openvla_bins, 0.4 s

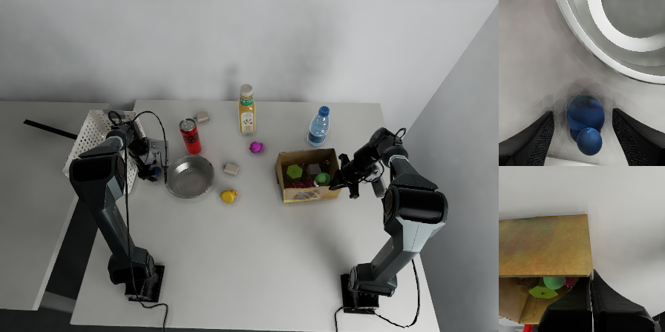R 263 63 951, -42 52 74, 7 84 -54, 3. L -339 13 1067, 11 50 86, 19 83 -52, 68. Camera 939, -1 -52 -85

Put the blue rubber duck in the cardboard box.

128 128 128 128 128 128 0 128 130 129 128 128 127 72
